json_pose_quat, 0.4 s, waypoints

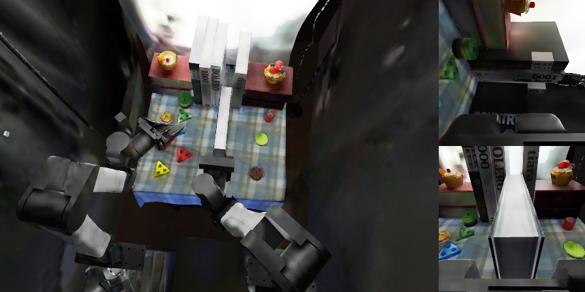R 325 -30 49, 96 1 -27, 1 -100 0, 31. L 379 93 119, 81 -57 -11, 9 -6 99, 0. Camera 66 -47 866, 34 2 -94, 11 -99 2
{"right": {"position": [0.325, -0.030, 0.049], "rotation": [0.003, -0.797, -0.001, -0.604], "gripper": 0.031}, "left": {"position": [0.379, 0.093, 0.119], "rotation": [0.593, 0.659, 0.346, 0.307], "gripper": 0.000}}

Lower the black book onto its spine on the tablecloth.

{"right": {"position": [0.324, -0.032, 0.047], "rotation": [-0.001, -0.800, -0.005, -0.600], "gripper": 0.023}}
